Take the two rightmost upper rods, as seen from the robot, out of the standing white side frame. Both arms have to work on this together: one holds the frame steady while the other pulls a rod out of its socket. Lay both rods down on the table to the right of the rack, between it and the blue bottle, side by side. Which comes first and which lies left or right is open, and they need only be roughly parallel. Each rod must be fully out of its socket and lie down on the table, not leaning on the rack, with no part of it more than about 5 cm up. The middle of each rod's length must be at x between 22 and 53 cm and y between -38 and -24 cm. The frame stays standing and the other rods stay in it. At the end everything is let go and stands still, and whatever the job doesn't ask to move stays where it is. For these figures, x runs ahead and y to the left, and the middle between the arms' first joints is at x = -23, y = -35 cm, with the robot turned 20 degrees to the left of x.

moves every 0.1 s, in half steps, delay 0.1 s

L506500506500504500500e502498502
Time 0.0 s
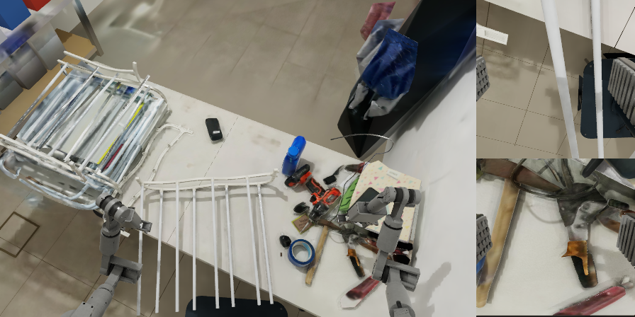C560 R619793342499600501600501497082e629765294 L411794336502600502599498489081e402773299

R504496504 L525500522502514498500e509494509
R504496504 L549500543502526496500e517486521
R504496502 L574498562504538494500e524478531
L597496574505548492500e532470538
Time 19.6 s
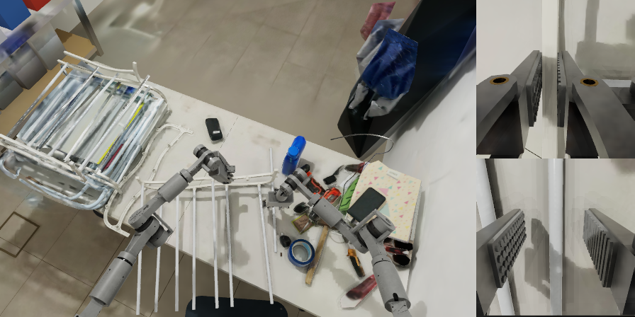C560 R549817370500599516600500500042e608738314 L501801395531594514507512401010e433733326

R500470502
R500470502
R500476500
R500488500
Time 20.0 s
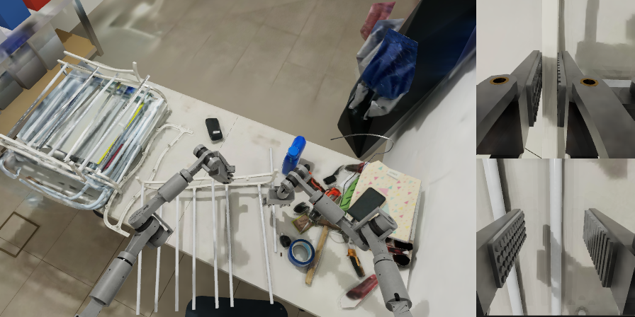C560 R549811371500599517600500500042e608736315 L501801395531594514507512401010e433733326

hold
hold
hold
R492500493e498504498
R464506468502498500500e488514495
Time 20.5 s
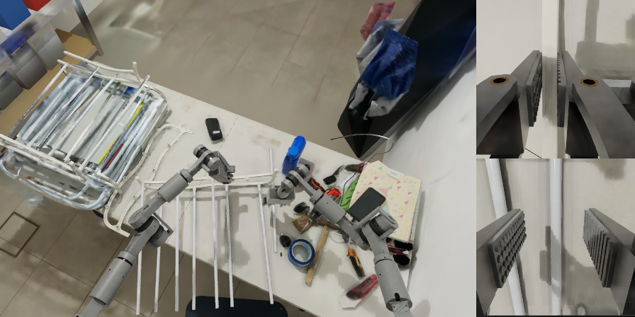C560 R548811370500599517600500500042e608736315 L501801395531594514507512401010e433733326

R428510436504494502500e473524490
R398512404506492504500e459536483
R380508377508490505500e446542475
R367500354509490511500e438546470
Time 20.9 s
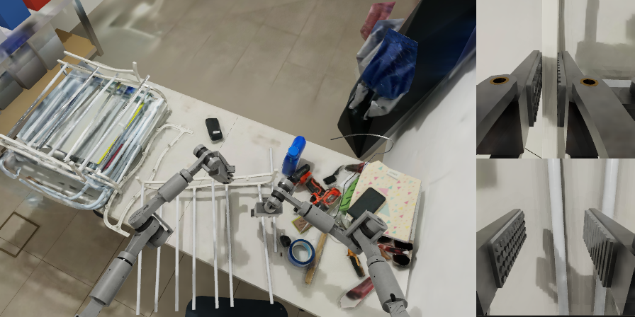C560 R532812355498598521600502503042e601740313 L501801395531594514507512401010e433733326

R364488338509490517500e436544466
R371476330507490522500e434542462
R385466331505492524500e435538460
R404460342504494526500e441532462
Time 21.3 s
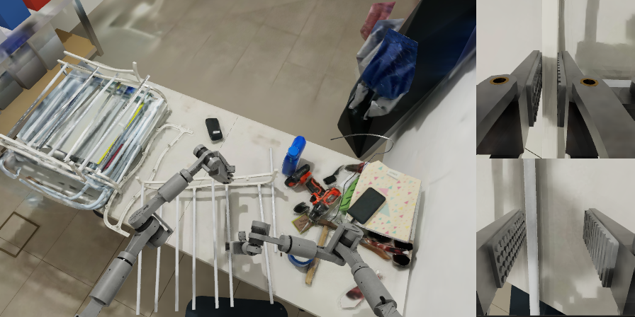C560 R503808318482595527598516508042e587750305 L501801395531594514507512401010e433733326

R423456363502494526500e452526465
R445462395501496520500e462518472
R470476438501498512500e477510483
R488492475e492504495
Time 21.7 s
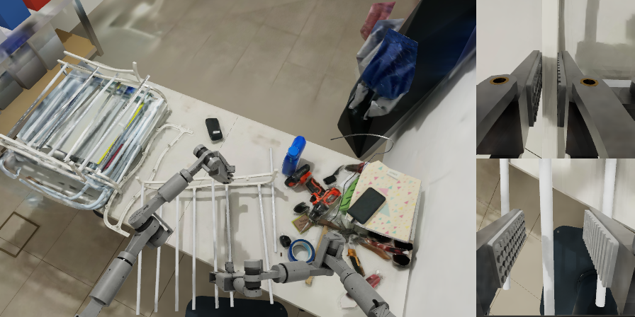C560 R491800295468591527595530511042e579754299 L501801395531594514507512401010e433733326

R498500496
hold
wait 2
R498506502500500500493
R496512504500500500493
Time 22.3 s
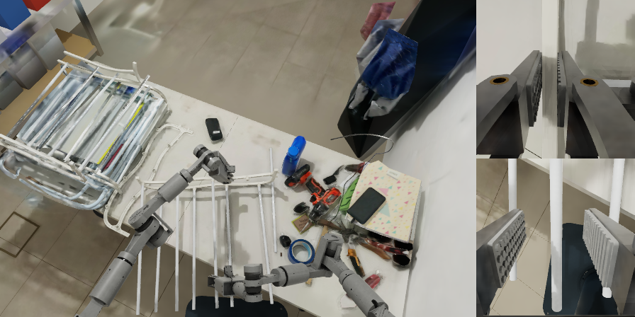C560 R491800295467591527595531511042e579754299 L501801395531594514507512401010e433733326

R496514502498500500494
R496514502e507478520
R498512504e507472524
R500508508
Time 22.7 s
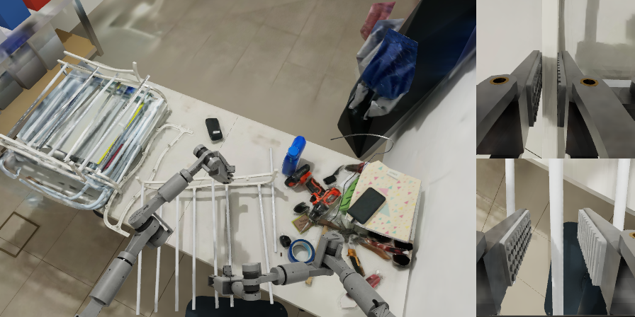C560 R490803296467591527594531511034e580753300 L501801395531594514507512401010e433733326

R498508504
R498508502
R498508502e503480516
R498508502e503474518
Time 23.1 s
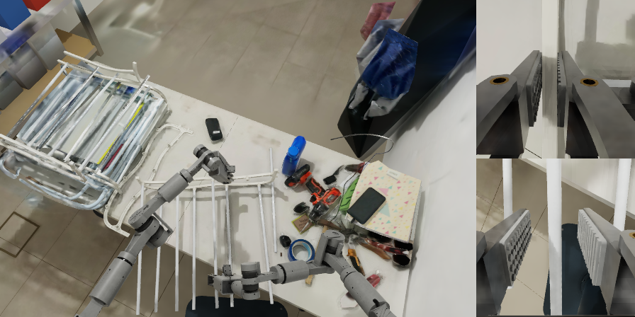C560 R490805296467591526595531511034e580752301 L501801395531594514507512401010e433733326

R498506504
R498506502
R500504502
R500504502e503484512
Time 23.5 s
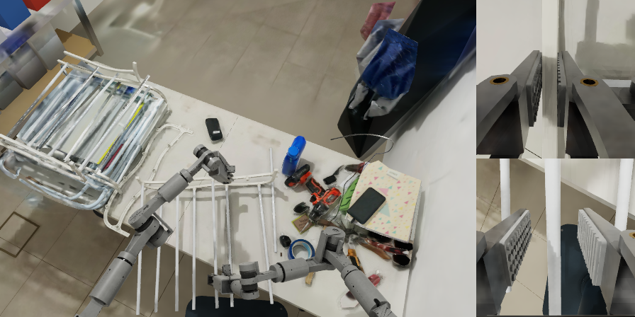C560 R489806297468591527595531511034e580749304 L501801395531594514507512401010e433733326

R498504500e503480514
R498504504
R498504502
R500504500
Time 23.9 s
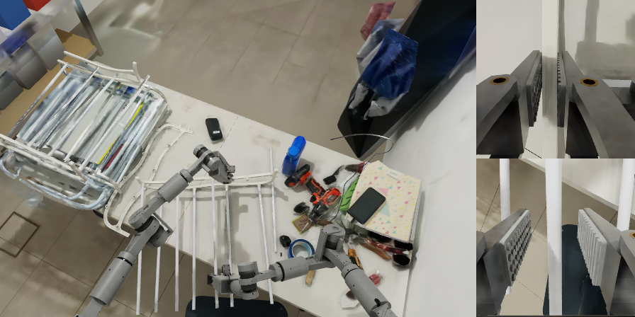C560 R489807297468591527595531511034e580746305 L501801395531594514507512401010e433733326

R500504500e503486510
R498506502e503482512
R498504504
R500504502
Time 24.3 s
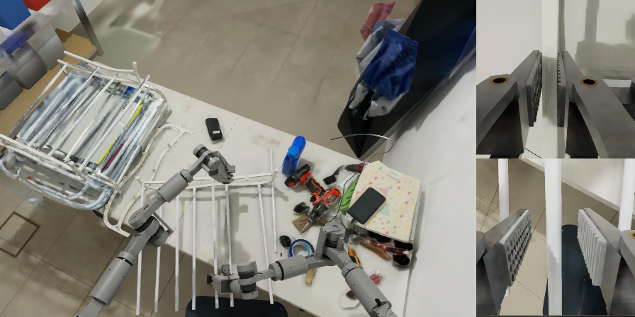C560 R489808297468591527595531511034e580745306 L501801395531594514507512401010e433733326

hold
hold
hold
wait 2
R500500500500500502465
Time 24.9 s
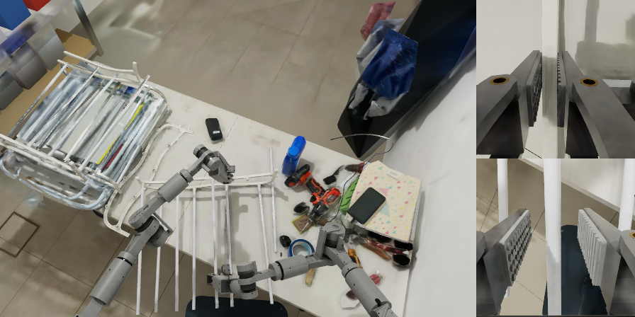C560 R489808297468591527595531511034e580745306 L501801395531594514507512401010e433733326

R500500500500500502465
R500502500500500500476
R500500500500502500490
R500500500500500500490
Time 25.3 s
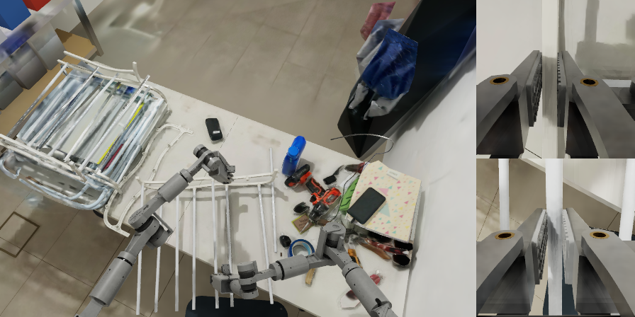C560 R488808297467591527594531512010e581745306 L501801395531594514507512401010e433733326

R498500500500500502490
R500500492
R503502484
R501504480
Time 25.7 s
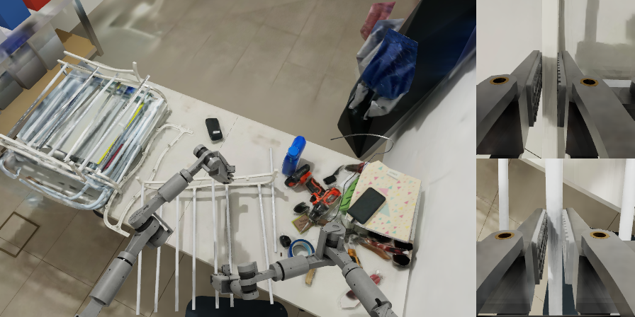C560 R489808297467590527594531511010e580745306 L501801395532594514507512401010e433733326

R499502482
R501502482e490486505
R501502482e492484506
R501502486
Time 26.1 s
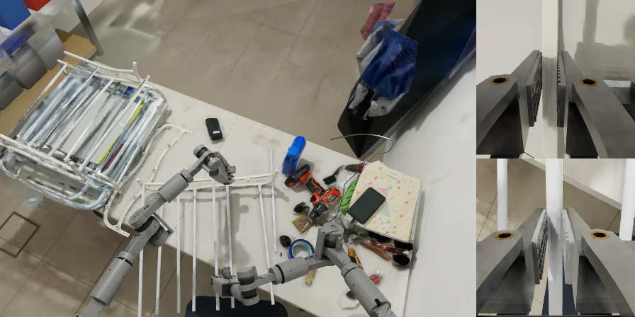C560 R489809293467590527594531511010e579744306 L501801395532594514508512401010e433733326

R499500486
R499500490
R499502490
R500502492e492486504
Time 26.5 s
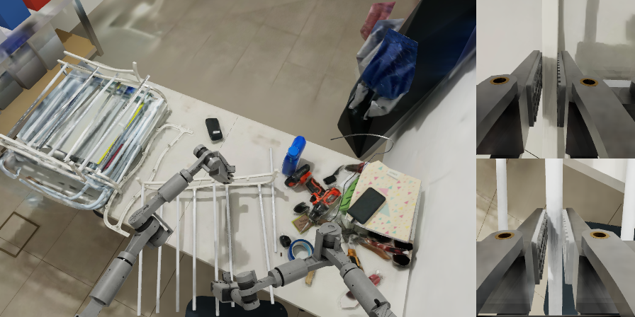C560 R489809291467590527594532510010e578744306 L501801395532594514507512401010e433733326

R500500492e492482506
R500498496
R500500494
R500502494
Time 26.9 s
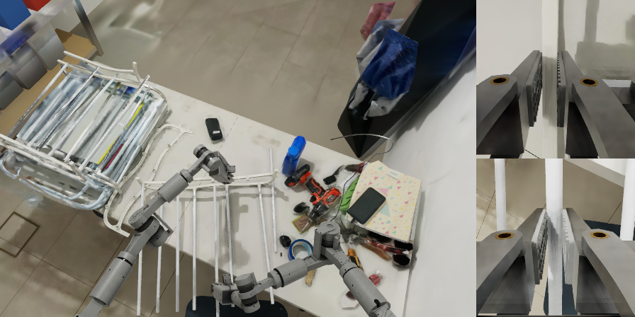C560 R489810289467590527594532510010e577742306 L501801395532594514507512401010e433733326

R500500496
R500500496e492484506
R500500494e492482506
R500500496
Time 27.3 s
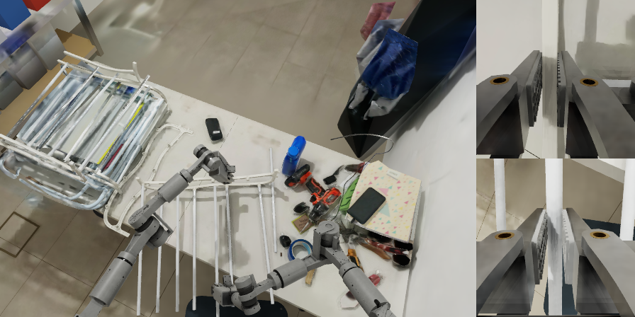C560 R490810288467590527594532510010e577741307 L501801395532594514507512401010e433733326

R498500496
R498500496
R500500494
R500500494
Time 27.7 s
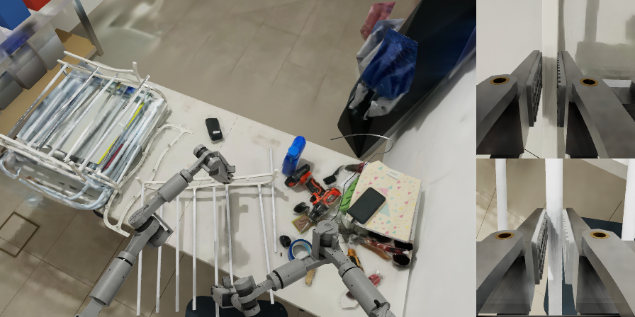C560 R489810287467590527594532510010e576740307 L501801395532594514507512401010e433733326

R500500496e492484504
Re494482506
hold
hold
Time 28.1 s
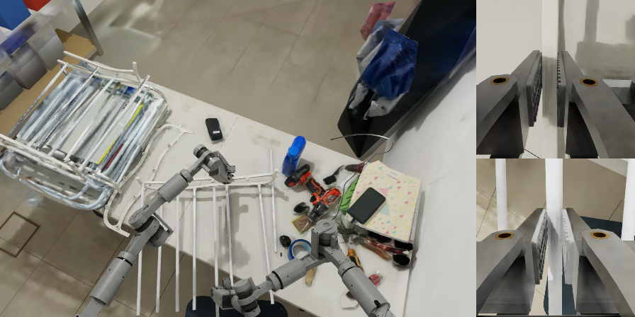C560 R489810286467590527594532510010e576739308 L501801395532594514507512401010e433733326

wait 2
R528506506498504494490e514502505
R603518518489514481490e557512514
R684524525482522469490e604520522
R726522522480524463490e629522520
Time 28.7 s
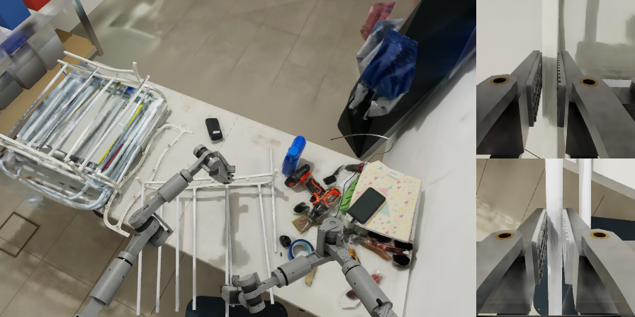C560 R510813289481596523598519500010e585740309 L501801395532594514507512401010e433733326

R711512509482522465490e623518510
R642504501489514477490e582510503
R556500501495504490490e534504500
R510500501
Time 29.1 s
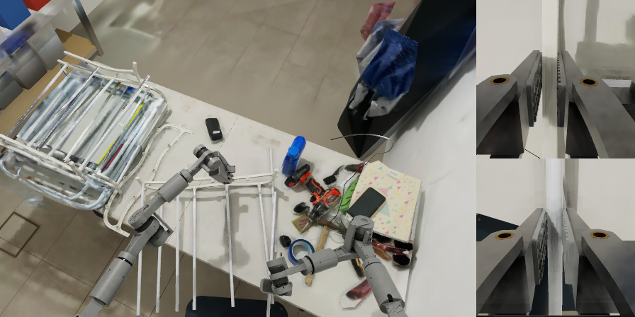C560 R541814291501599515599500489010e603743311 L501801395532594514507512401010e433733326

hold
hold
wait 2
R501500512 L500498500500500500535
R501500524 L500498500500500500535
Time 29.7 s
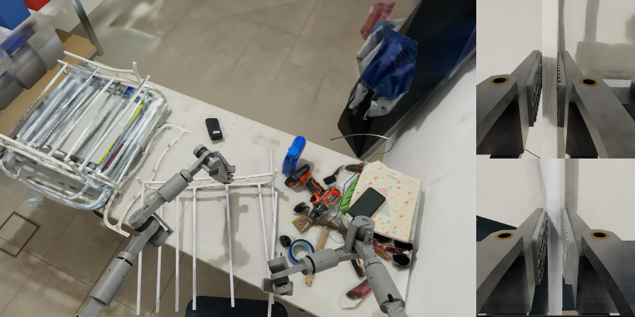C560 R541814291501599515599501490010e604743312 L501801395532594514506513401012e433733326

R504500530 L500500500500500500531
R504500530 L500500500500500500513
R504500530e517474513
R504500528e515470513
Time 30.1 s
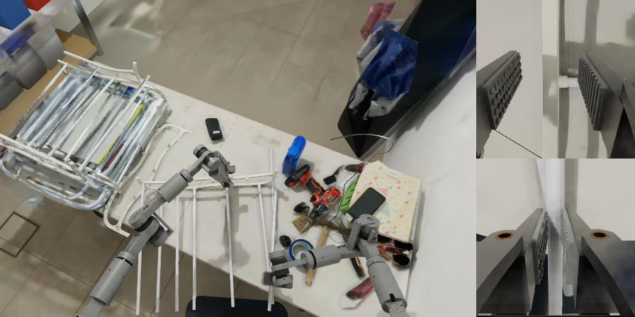C560 R541814297501599514599501489010e606740313 L501801395531594514506513401042e432733326

R504498528
R502500528 L498492498
R502500530 L496486498
R504500530 L496484498
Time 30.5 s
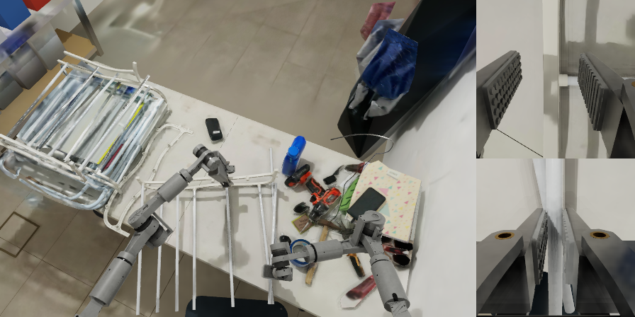C560 R542814303501599515599500490010e609737314 L500799395531594514506513401042e432733326

R504500528 L496484498
R504500528e512480507 L494484498
R502500530e513478509 L494484498
R504500530 L496486498
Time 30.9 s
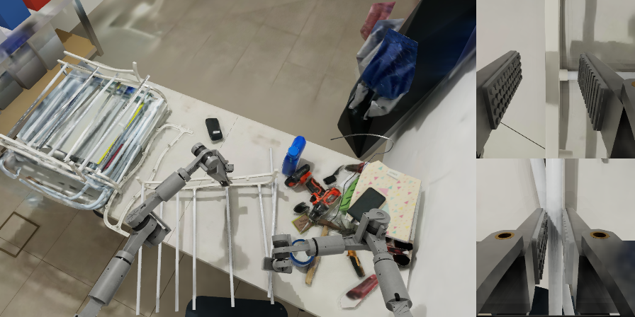C560 R542814308501599514599501489010e611734315 L499797395531594514506513401042e430733327

R504500528 L496486498e486490507
R504500528498502500490 L496484498e484488507
R504500528 L492484500
R504500528 L494484498
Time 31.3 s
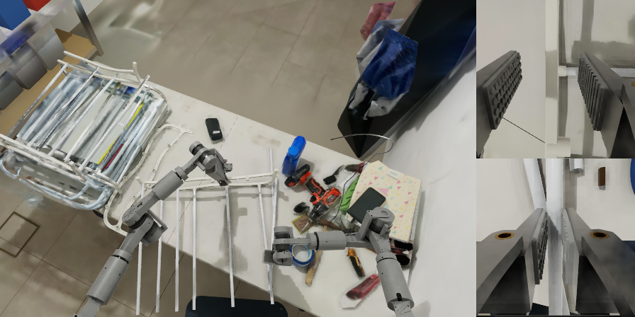C560 R543815313501599514599500489010e613732316 L498794394531594514506513401042e428731328

R504500528 L496484498
R504500530 L496484498
R504500526 L496486498
R504500526 L496486498
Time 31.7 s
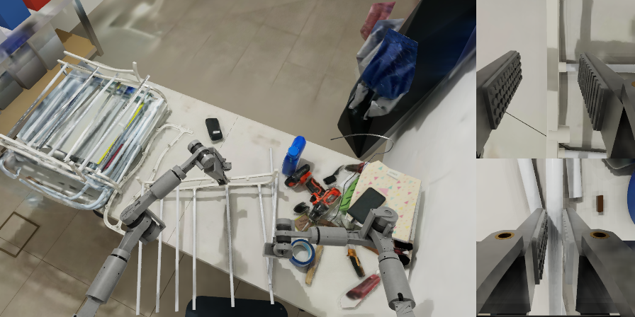C560 R543815319501599514599500489010e614731316 L497791394531594514506513401042e426730328

R504500528 L496486498
R504500530 L496486498
R504500530 L496484498
R504500528 L494484498
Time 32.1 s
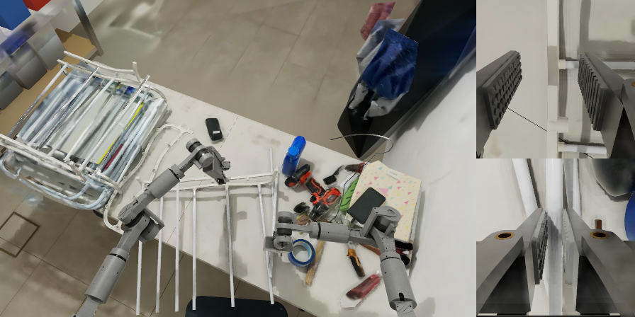C560 R544815326501599514599500489010e615730317 L496788393530594514506513401042e425729329

R504500528 L496484498
R502500526 L496488498
R504500526 L498492498
R504500528
